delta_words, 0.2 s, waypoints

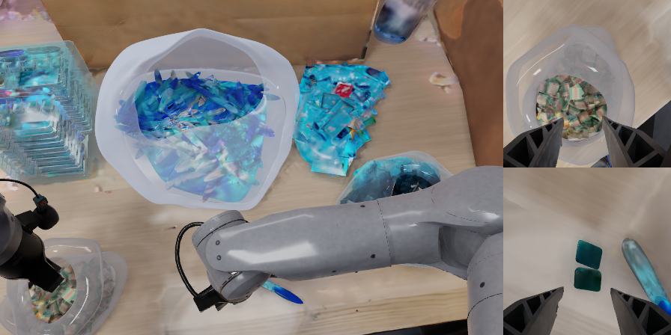R -28 802 162, 1 100 0, 85 -1 52, 37. L -321 669 165, 0 100 0, 82 0 -57, 30. Camera 843, 0 88 47, 100 0 0

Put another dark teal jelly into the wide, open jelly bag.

R down 10 near 1 cw 3 close 1 L right 0 tipaway 0 close 1
